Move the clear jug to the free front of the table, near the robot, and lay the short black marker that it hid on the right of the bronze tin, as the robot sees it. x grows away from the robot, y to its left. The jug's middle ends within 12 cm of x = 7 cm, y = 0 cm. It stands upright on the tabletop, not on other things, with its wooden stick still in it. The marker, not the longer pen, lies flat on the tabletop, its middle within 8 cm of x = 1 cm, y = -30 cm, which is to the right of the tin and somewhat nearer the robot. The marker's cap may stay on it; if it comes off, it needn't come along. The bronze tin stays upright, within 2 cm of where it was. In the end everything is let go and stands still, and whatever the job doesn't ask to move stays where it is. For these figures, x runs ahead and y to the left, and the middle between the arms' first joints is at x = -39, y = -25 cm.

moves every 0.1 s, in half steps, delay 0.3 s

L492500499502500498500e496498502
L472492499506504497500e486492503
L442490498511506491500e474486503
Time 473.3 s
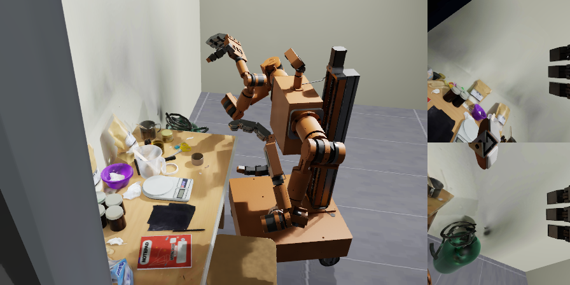C535 R499703757423564495476464410114e535779728 L526727548407536492464407495121e576806552

L411490503514508485500e461478508
L386492512516512480500e453472511
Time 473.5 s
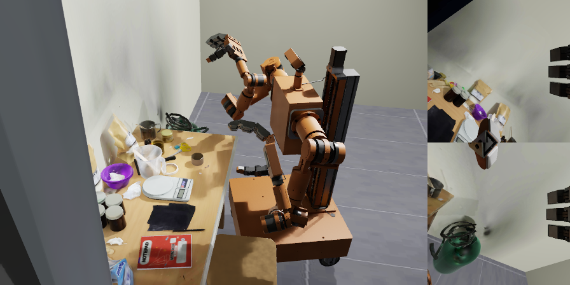C535 R499703757423564495476464410114e535779729 L525727548407537493463407494121e575806553

L364498530515514473500e446466513
L348504555509516467500e442460516
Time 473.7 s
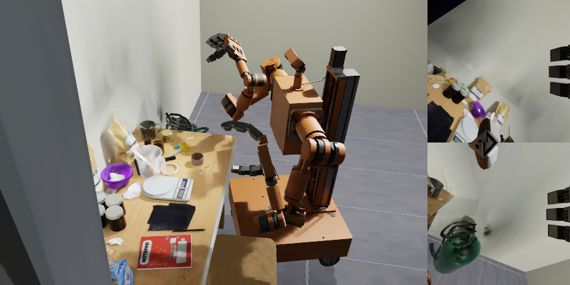C535 R499703757423564495476464410114e535779729 L517727547409542498458410490121e572804554

L339514584504518462500e440452516
L340526610494516461500e442450518
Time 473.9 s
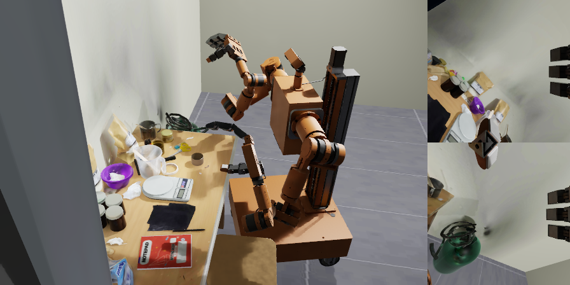C535 R499703757423564495476464410114e535779729 L504727549414550505450415486121e567801555

L349538633484516460500e444446516
L364552647476514459500e448442515
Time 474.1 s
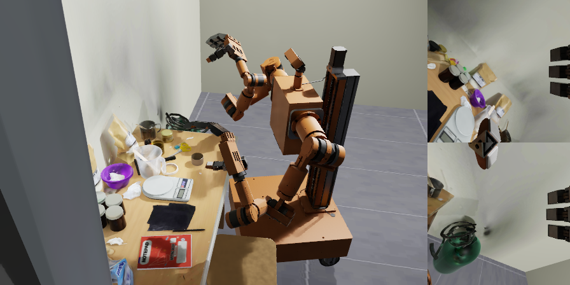C535 R499703757423564495476464410114e535779729 L487729556422561512438423487121e561797557

L384564647466510462500e452442515
L405574639459508468500e456442514
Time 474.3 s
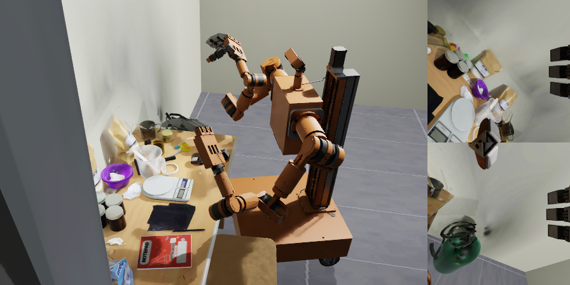C535 R499703757423564495476464410114e535779729 L470733569433573515426433493121e556792559

L425580621455504473500e463446510
L444580595454502479500e469450509
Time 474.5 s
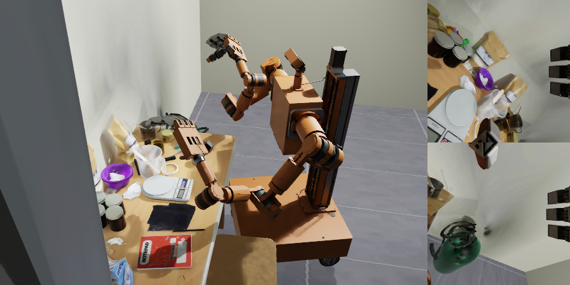C535 R499703757423564495476464410114e535779729 L456740585446584511416446503121e550786561

L459574568457500484500e475456507
L469560545463498490500e479462506
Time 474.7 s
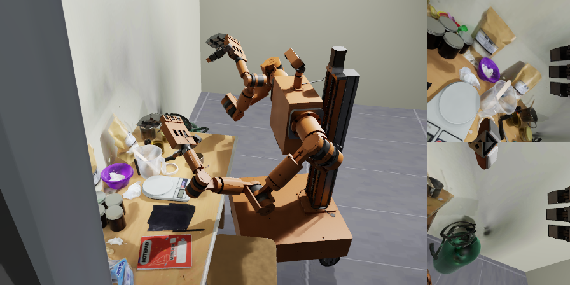C535 R499703757423564495476464410114e535779729 L447749600457590499410458514121e546780563

L477542526470498495500e486472503
L487522511482500498500e490480499
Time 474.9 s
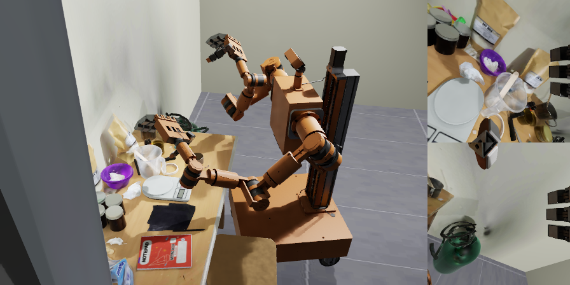C535 R499703757423564495476464410114e535779729 L441759610465592484408468521121e543776564

L494502501492500501500e494490497
L496494498
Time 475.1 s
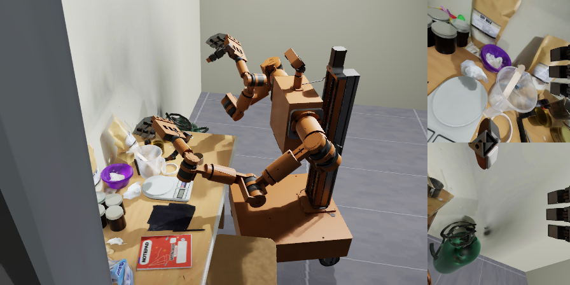C535 R499703757423564495476464410114e535779729 L439765614468591472406475524121e541772565

L496494496
L498494496
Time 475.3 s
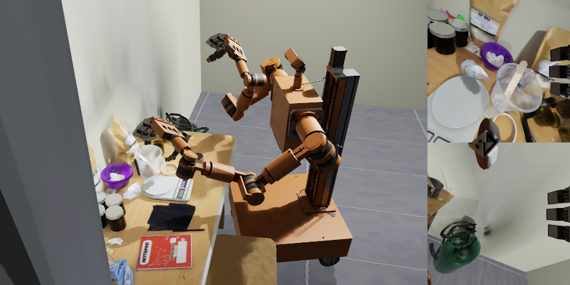C535 R499703757423564495476464410114e535779729 L438768616469590468406477526121e541771565

L498496498
L498496498
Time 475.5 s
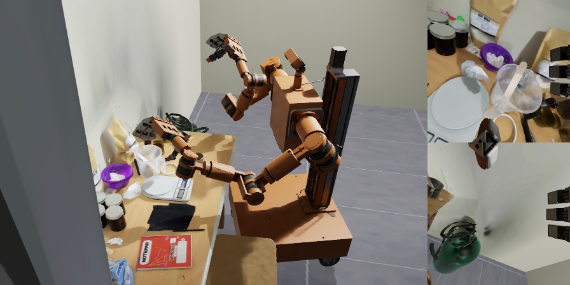C535 R499703757423564495476464410114e535779729 L438767616469589468406476525121e541771565

L498496498
hold
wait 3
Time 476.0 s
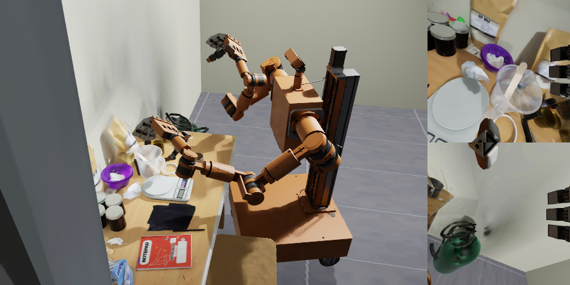C535 R499703757423564495476464410114e535779729 L437767615469589467406476525121e540770565

L501508494500502500460
L499514490502506500460
L499520488500506498484
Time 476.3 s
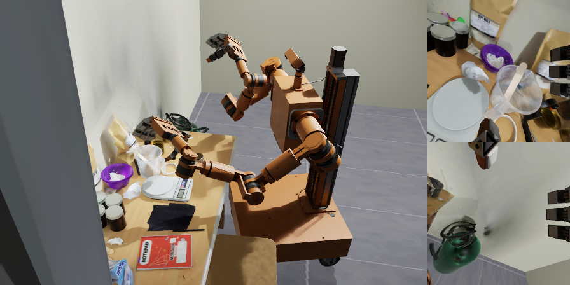C535 R499703757423564495476464410114e535779729 L437767615468589467406476525121e540770565

L501520492500506498477
L499518492
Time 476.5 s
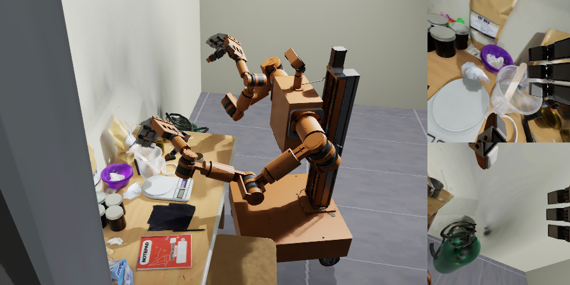C535 R499703757423564495476464410114e535779729 L437767614468589468407476526080e540770564

L500516496
L500518498
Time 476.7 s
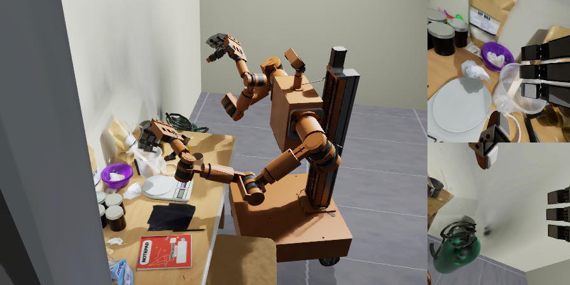C535 R499703757423564495476464410114e535779729 L437770613468589469407476529058e540770564

L500522498500502500500
L500522498
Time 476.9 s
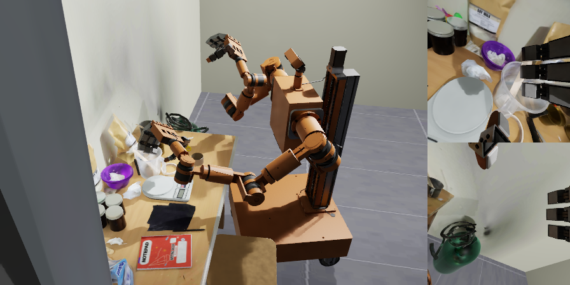C535 R499703757423564495476464410114e535779729 L437771613467589469408476530059e540770564

L500520500
L500520500
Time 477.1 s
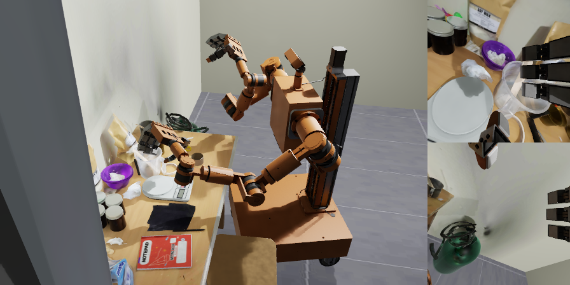C535 R499703757423564495476464410114e535779729 L437773613467589469408476530059e541771563

L500520500
L498516502
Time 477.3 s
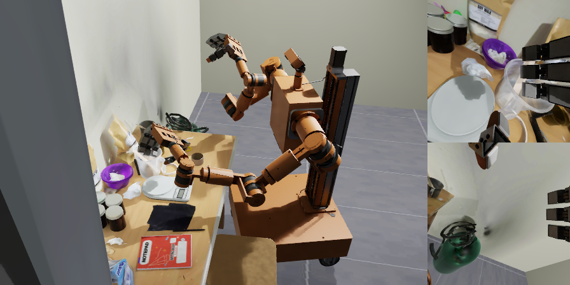C535 R499703757423564495476464410114e535779729 L437776612467589469408476530059e541771563

L498510504
L496504502500500500493
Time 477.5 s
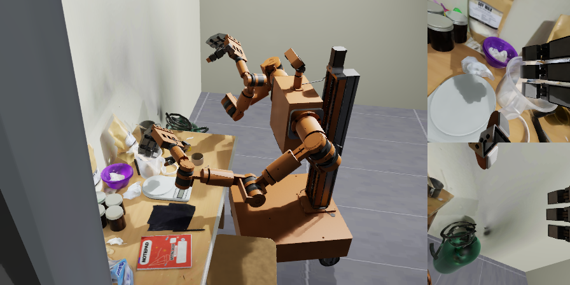C535 R499703757423564495476464410114e535779729 L437778612467589469408476531059e541772564

L496502502500500500493
L498500502500500500494
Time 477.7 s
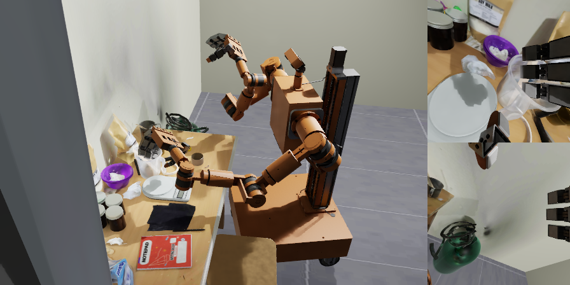C535 R499703757423564495476464410114e535779729 L437779612467589469408476531059e542773564

L498498502500500500493
L498500502498500496495
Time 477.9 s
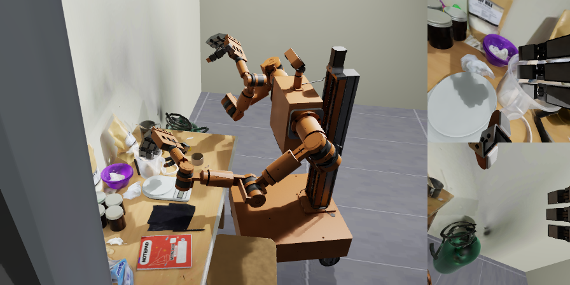C535 R499703757423564495476464410114e535779729 L436780613467589469408476531051e542773564

L500502502497500492493
L500500500495500491495
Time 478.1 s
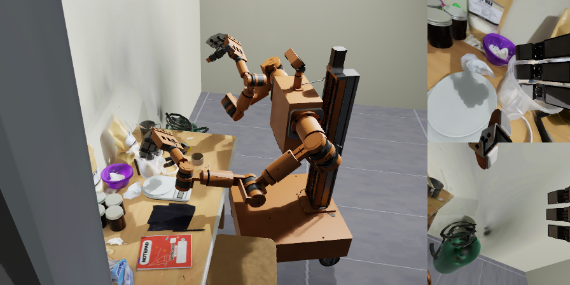C535 R499703757423564495476464410114e535779729 L436781613467589469408477531043e541772564

L498500500493500491493
L498502500493500491495
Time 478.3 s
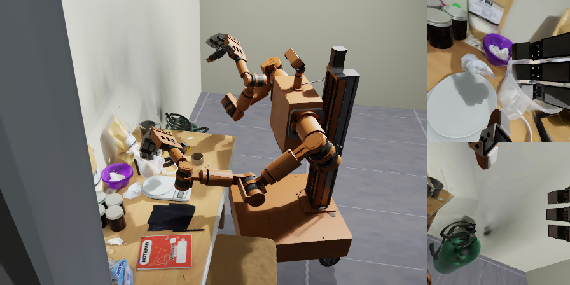C535 R499703757423564495476464410114e535779729 L436780613469590469407478530035e541771564

L500500500493500491493
L500496500
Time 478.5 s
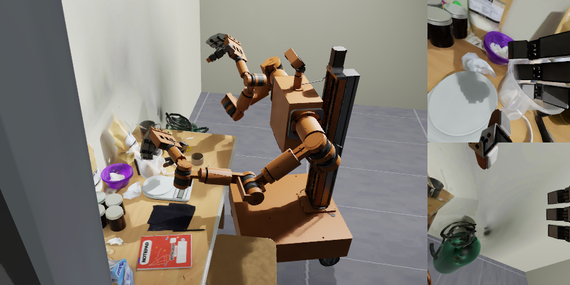C535 R499703757423564495476464410114e535779729 L436780613472590467407482531028e540769564

L498492500
L500486500
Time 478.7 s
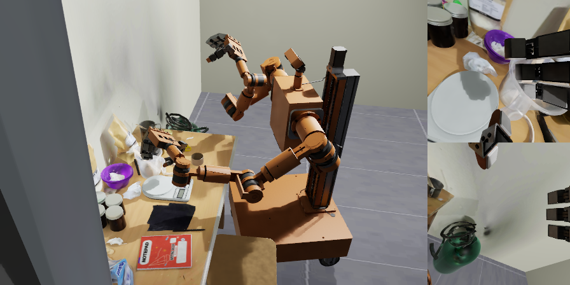C535 R499703757423564495476464410114e535779729 L436781613475590464406486531020e538766564

L500480500
L500480500
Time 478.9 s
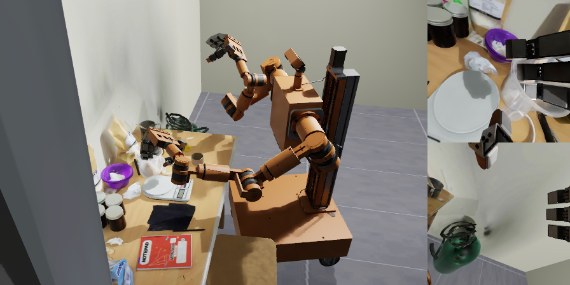C535 R499703757423564495476464410114e535779729 L436780613476590463406488531020e538765564

L500480500
L500480500
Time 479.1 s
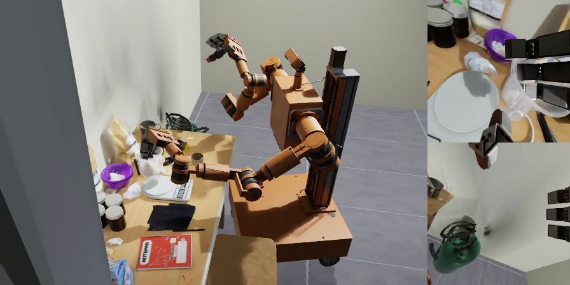C535 R499703757423564495476464410114e535779729 L436779613477590463406489531020e537764564

L498480500
L498482500
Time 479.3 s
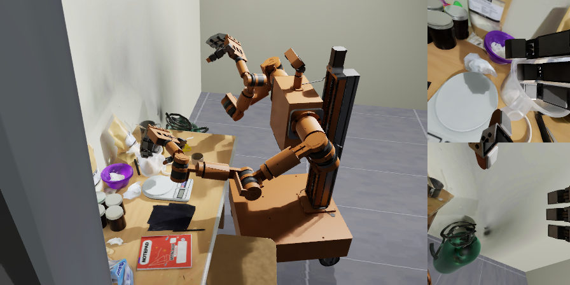C535 R499703757423564495476464410114e535779729 L436777613477590463406489531020e537763564

L500480500
L500480498
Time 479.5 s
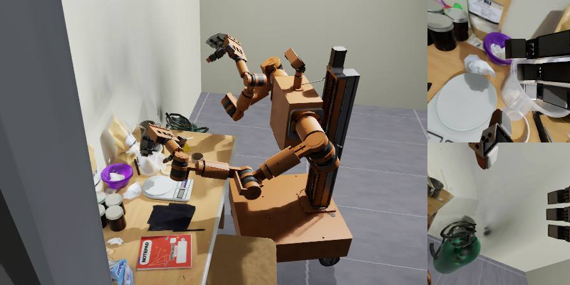C535 R499703757423564495476464410114e535779729 L436775613477590463406489531020e536762564

L500480500
L500480500e497492510
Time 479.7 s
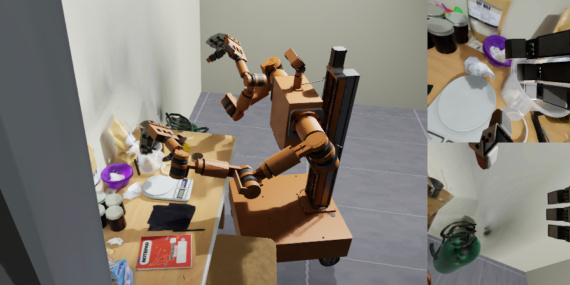C535 R499703757423564495476464410114e535779729 L436772613476590463406488531020e536760564

L500480500e497492512
L500490500
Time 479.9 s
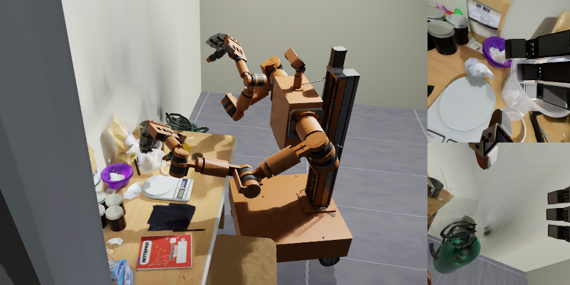C535 R499703757423564495476464410114e535779729 L436770613476590463406488532020e536759564

hold
hold
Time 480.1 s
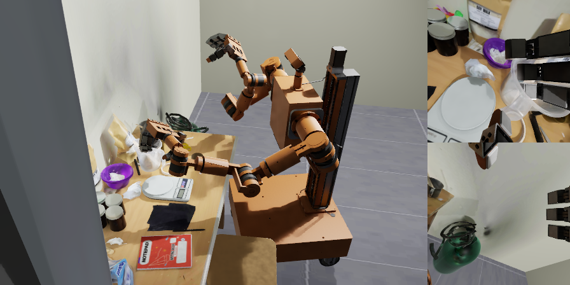C535 R499703757423564495476464410114e535779729 L436769613477590463406489532020e535758564

hold
L505500490504500500500e503508494
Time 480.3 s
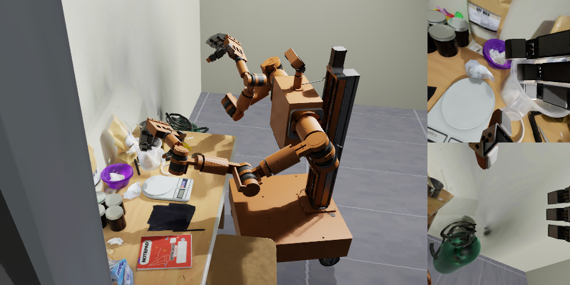C535 R499703757423564495476464410114e535779729 L436768613477590463406489532020e535758565

L522498462510502499500e509524475
L546496426514504497500e519542450
L573500397516506498500e531558429
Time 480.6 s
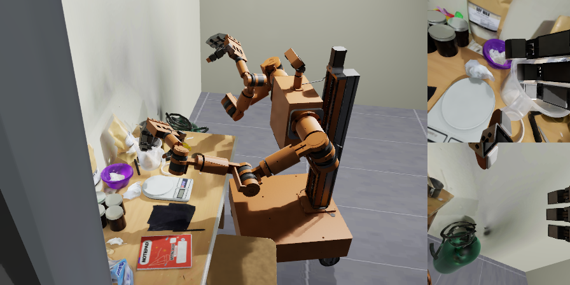C535 R499703757423564495476464410114e535779729 L436768613476590463406488532020e535758564

L601502378516510500500e545568416
L630506371510514503500e558568407
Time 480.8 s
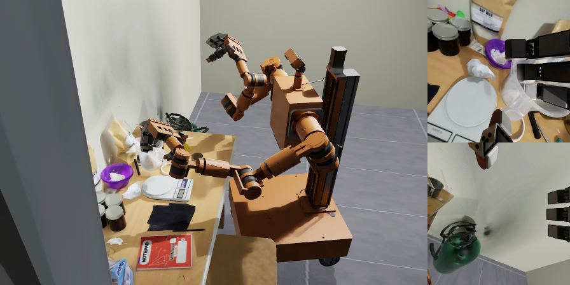C535 R499703757423564495476464410114e535779729 L439767607477592468406487532020e536761561

L651514377500518504500e570564405
L664522390490520503500e574552407
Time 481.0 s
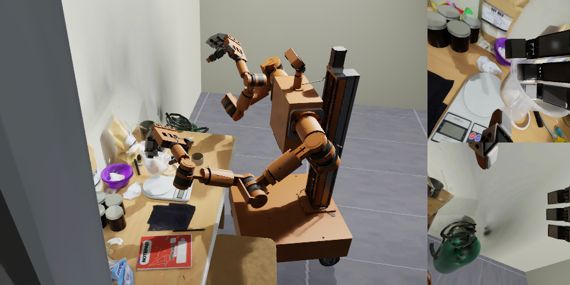C535 R499703757423564495476464410114e535779729 L448766596476594475407486534020e540767553

L662526408484522502500e573540417
L646528427480520500500e566528430
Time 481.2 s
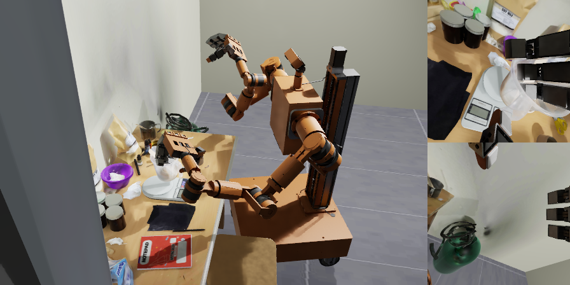C535 R499703757423564495476464410114e535779729 L463767582474594478409484539020e547774543

L616526448480516498500e552516449
L569518471488512499500e531508469
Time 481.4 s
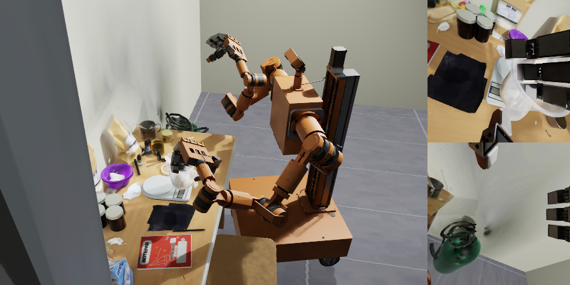C535 R499703757423564495476464410114e535779729 L481769571471593476413485546020e554780534

L525506489496504500500e513502487
L504502498
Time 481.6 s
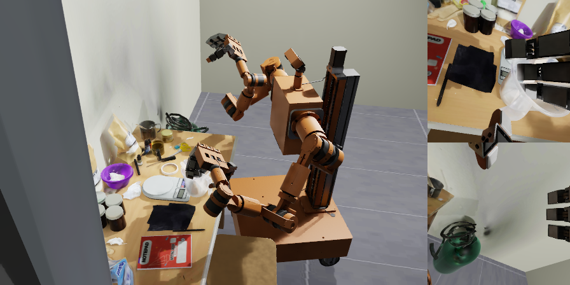C535 R499703757423564495476464410114e535779729 L496772563470591471416489554020e561782527

L500500500
hold
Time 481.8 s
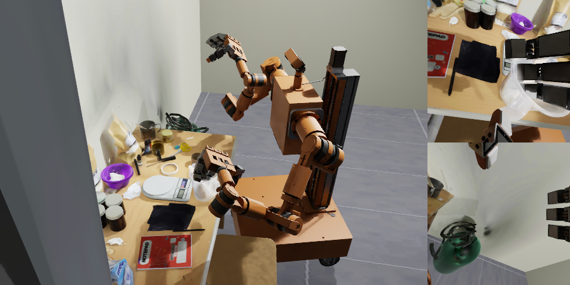C535 R499703757423564495476464410114e535779729 L502773561469590469418491557020e564783524

hold
L498510500
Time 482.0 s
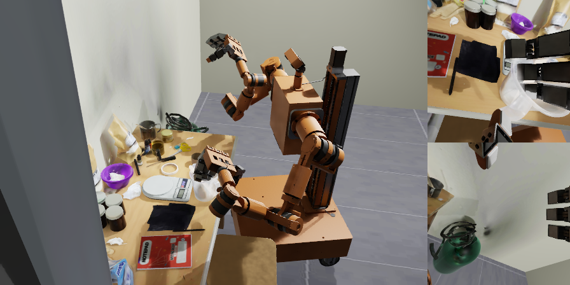C535 R499703757423564495476464410114e535779729 L502773561469590469418491557020e564783524

L498518500
L500520500
L502522500
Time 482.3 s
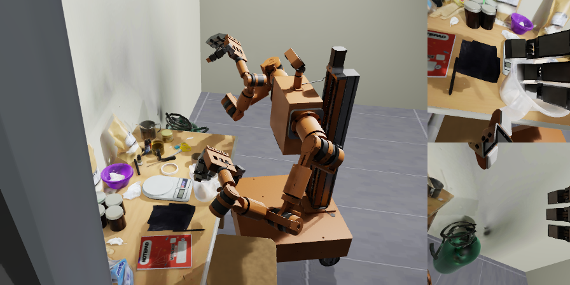C535 R499703757423564495476464410114e535779729 L502774561469590469418491557020e564783524

L500520500
L500520500
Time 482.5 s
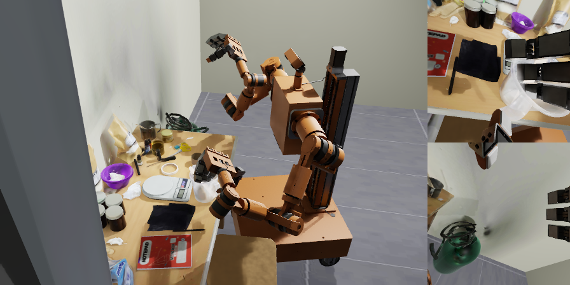C535 R499703757423564495476464410114e535779729 L502776561469590469418491557020e565784524

L500514500
L500510500
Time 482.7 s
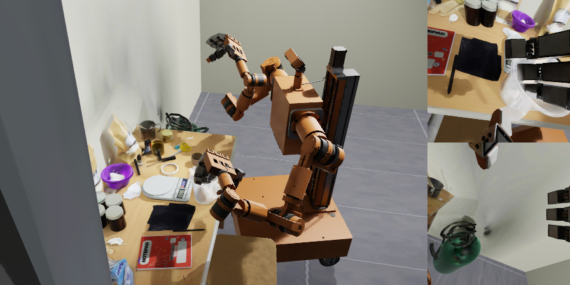C535 R499703757423564495476464410114e535779729 L502778561469590469418491557020e566785524

L500506500
hold
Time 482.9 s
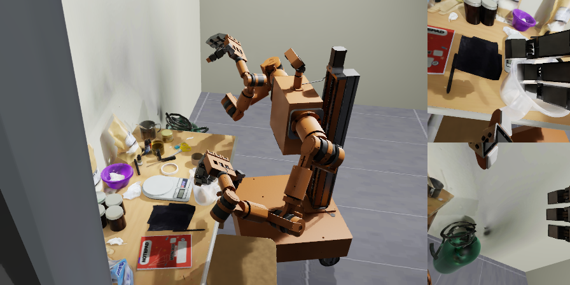C535 R499703757423564495476464410114e535779729 L502780561469590469418491557020e567786525

L500500500504500504510
L500498500507500507510
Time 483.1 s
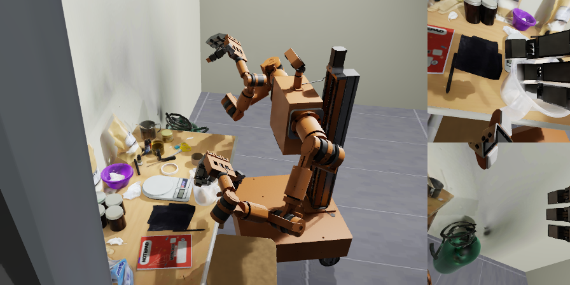C535 R499703757423564495476464410114e535779729 L502781561468590469418491557020e567787525

L500498500510500505508
L500498498507500507510
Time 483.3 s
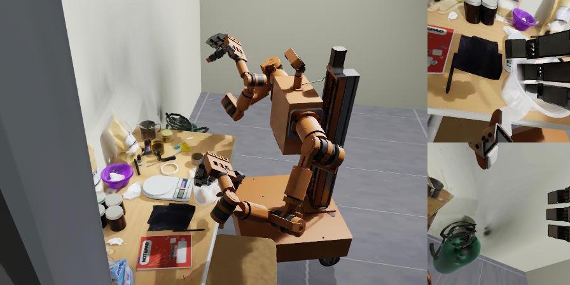C535 R499703757423564495476464410114e535779729 L502781561468590469418490557024e568787525

L502494498507500507511
L502492498510500505513
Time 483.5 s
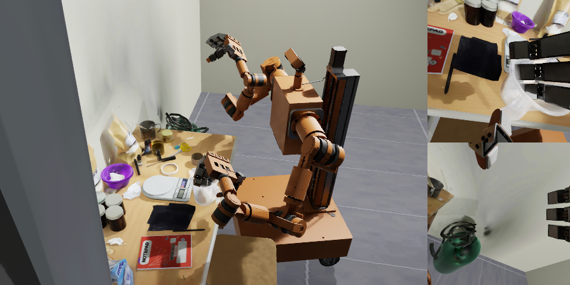C535 R499703757423564495476464410114e535779729 L502781561466590472418487556031e568788526

L502490498506500503505
L502486498502500502506
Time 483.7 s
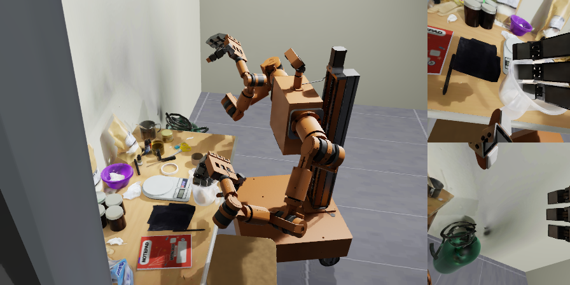C535 R499703757423564495476464410114e535779729 L502780560464590475419483556040e569789526

L500482500
L500480500
